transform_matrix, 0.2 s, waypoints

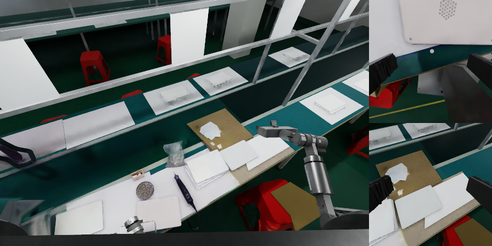R 723 -521 374, 76 -1 -65, 0 -100 2, 96. L 238 198 42, 0 0 -100, 15 -99 0, 96. Base. Camera 60 -2 1173, 66 -3 -75, -2 -100 2
right matrix: 0.651 0.001 0.759 0.723 0.015 -1.000 -0.012 -0.521 0.759 0.019 -0.651 0.374; gripper: 0.096
left matrix: 0.989 0.145 0.003 0.238 0.145 -0.989 0.001 0.198 0.003 0.000 -1.000 0.042; gripper: 0.096
base: 0.000 0.000 0.000

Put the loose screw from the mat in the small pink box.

right matrix: 0.650 0.001 0.760 0.723 0.015 -1.000 -0.012 -0.521 0.759 0.019 -0.650 0.373
left matrix: 0.989 0.145 0.003 0.238 0.145 -0.989 0.000 0.198 0.003 0.000 -1.000 0.040; gripper: 0.056
